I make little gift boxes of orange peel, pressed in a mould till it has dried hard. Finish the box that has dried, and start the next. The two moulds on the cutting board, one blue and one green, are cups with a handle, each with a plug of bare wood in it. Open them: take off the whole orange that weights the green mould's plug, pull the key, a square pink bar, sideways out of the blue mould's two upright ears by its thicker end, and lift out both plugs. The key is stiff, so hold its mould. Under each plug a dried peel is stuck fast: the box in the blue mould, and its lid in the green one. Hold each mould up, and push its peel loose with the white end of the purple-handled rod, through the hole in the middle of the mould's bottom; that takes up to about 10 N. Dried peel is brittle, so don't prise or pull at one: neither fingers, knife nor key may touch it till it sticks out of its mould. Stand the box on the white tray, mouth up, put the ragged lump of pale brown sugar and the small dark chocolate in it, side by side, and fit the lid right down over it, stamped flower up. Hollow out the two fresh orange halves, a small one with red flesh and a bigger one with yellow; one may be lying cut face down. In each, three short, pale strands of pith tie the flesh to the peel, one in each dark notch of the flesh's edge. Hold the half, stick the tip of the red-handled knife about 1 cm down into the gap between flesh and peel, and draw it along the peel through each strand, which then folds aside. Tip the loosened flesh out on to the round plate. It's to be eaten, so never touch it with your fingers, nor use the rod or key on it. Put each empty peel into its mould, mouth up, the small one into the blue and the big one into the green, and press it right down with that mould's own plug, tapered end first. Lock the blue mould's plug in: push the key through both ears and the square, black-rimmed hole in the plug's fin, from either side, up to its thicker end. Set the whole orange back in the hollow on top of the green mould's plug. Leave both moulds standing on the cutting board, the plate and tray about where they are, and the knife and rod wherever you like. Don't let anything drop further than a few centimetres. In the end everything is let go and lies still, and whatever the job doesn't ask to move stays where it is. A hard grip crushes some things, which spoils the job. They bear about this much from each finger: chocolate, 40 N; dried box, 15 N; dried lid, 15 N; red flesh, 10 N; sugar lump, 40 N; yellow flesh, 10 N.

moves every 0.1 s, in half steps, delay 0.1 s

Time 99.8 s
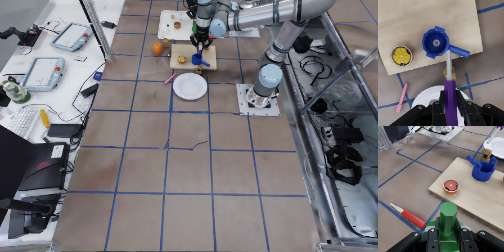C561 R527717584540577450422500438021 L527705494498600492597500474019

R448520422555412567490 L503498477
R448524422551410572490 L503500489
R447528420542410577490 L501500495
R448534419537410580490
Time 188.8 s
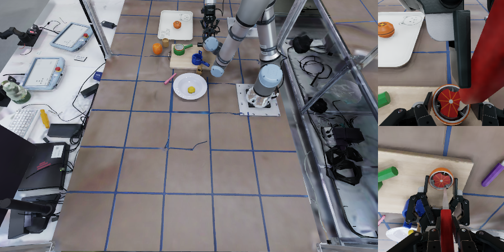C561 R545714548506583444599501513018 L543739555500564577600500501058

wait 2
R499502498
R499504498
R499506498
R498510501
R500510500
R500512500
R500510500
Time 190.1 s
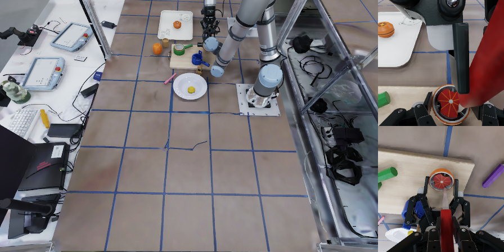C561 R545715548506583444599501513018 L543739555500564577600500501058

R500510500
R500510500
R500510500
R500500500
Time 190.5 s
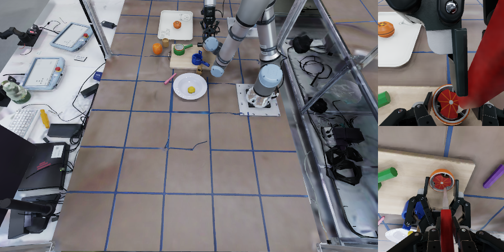C561 R545716548506582444599502513018 L543739555500565576600500501058

hold
hold
R500496500
hold
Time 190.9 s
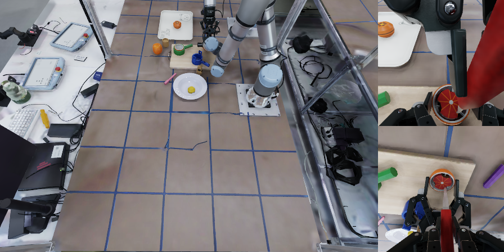C561 R545716548506582444599501513018 L543739555500564577600499500058

hold
hold
hold
hold
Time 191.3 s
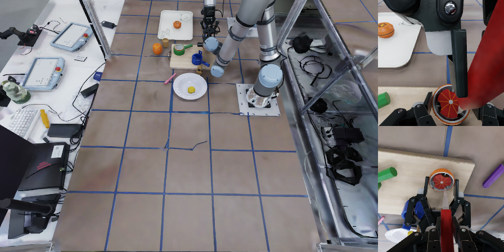C561 R545715548506583444599501513018 L543739555500564577600500501058

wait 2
R501494502498500501490
R501488502496500500490
R501488502491500501490
R501490502487500498490
R503494501487500498490
R503498501492500498490
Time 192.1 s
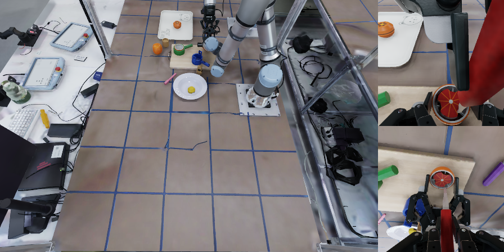C561 R545714548506580441599501513018 L543739555500564577600500501058

hold
hold
hold
hold
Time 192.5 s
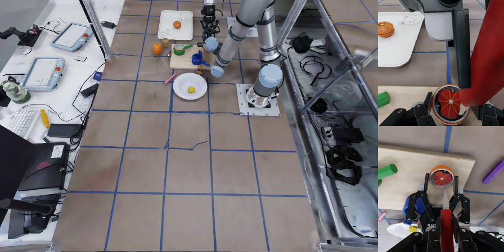C561 R545714548507579439599501513018 L543739555500564577600500501058

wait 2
R502504499
R502506499
R499506498
R499508498
R499508498
R501508497
R501508497
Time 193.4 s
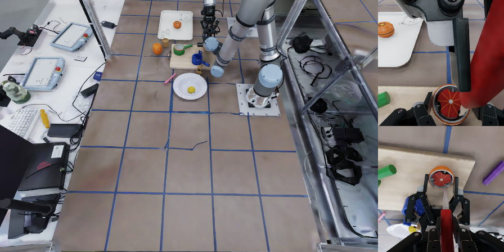C561 R545715548507579439599501513018 L543739555500564577600500501058

R502508499
R500508500
R500510500
R500508500
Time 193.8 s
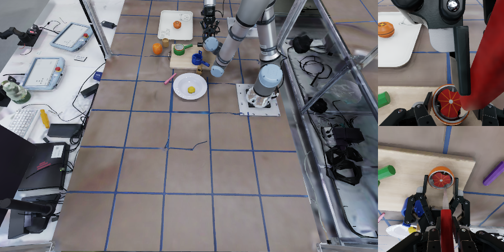C561 R545716548507579439599501513018 L543739555500564577600500501058

R500508500
R500508500
R499508498
R497508499
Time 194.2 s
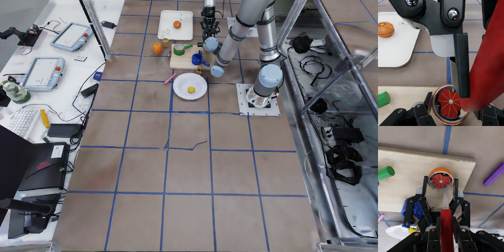C561 R545717548507579439599501513018 L543739555500564577600500501058

R499508498
R500506500
hold
hold
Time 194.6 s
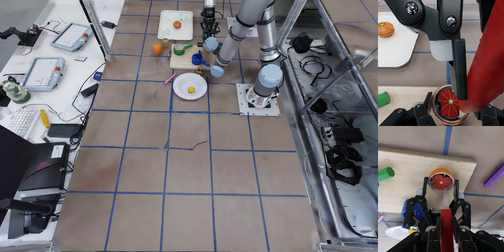C561 R545717548507579439599501513018 L543739555500564577600500501058

R501500502500486500490
R504500502500472500490
R506500506500456500490
R507500508500446500490
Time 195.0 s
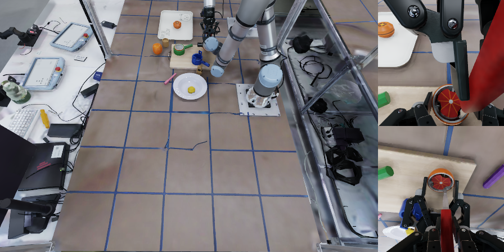C561 R545718548511579440598501519018 L543739555500564577600500501058

R507500508500450500490
R507500508500456500490
R507500508500452500490
R508500509500444500490
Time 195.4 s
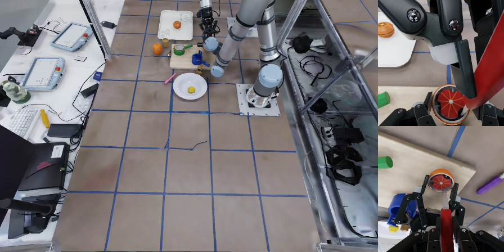C561 R546718549523579443592501539018 L543739555500564577600500501058

R506500510500444500490
R506500510500446500490
R504500507500460500490
R503498505500474500490
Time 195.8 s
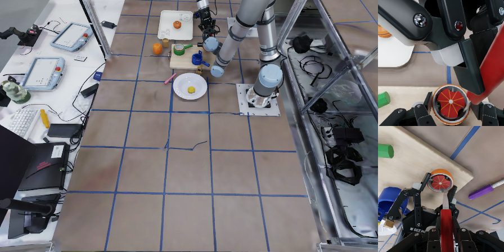C561 R547718550535579450581501559018 L543739555500564577600500501058

R501486502500488500490
R500472500502500499490
R498470501502512499490
R498472501500522500490
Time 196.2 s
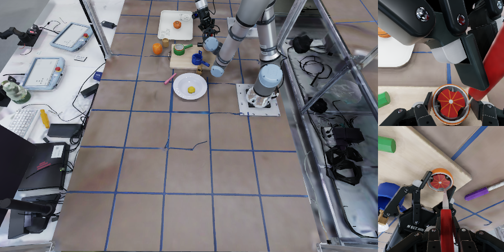C561 R547716550538579452578501562018 L543739555500564577600500501058

R497480506500546500490
R495490512500568500490
R494496517500592500490
R494500522498608501490
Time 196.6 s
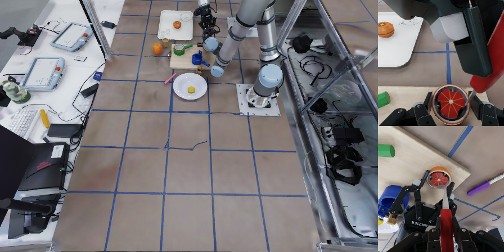C561 R547714551527579445590501545018 L543739555500564577600500501058

R493500525498620501490
R494502526498624501490
R494502526498622501490
R496502525498618501490
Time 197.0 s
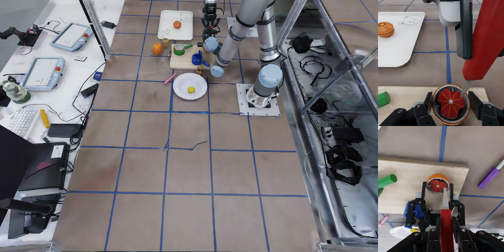C561 R546714554497580439600501496018 L543739555500564577600500501058

R497500523498596501490
R498500520498578501490
R498498513498552501490
R500498507498532501490
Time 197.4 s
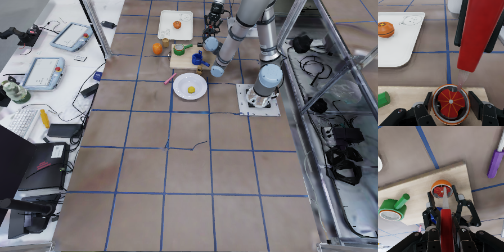C561 R546715557474579445591501458018 L543739555500564577600500501058

R500498504498516501490
R499498503500508500490
hold
hold
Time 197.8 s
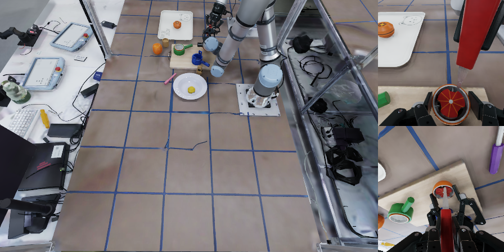C561 R546714557470579447588501452018 L543739555500564577600500501058

hold
hold
R499500498
R499502498
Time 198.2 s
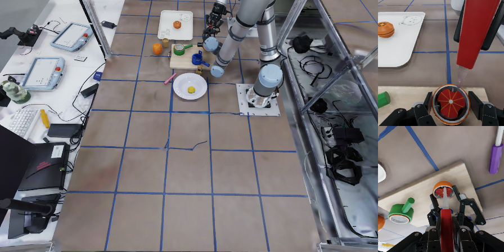C561 R546714557470579447588501452018 L543739555500564577600500501058

R499504498
R500508500
R500510500
R503510501
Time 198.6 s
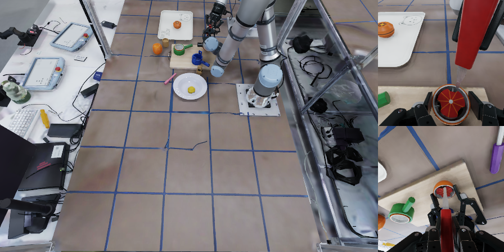C561 R546715557469579447588502452018 L543739555500564577600500501058

R500510500
R500510500
R500510500
R502510499
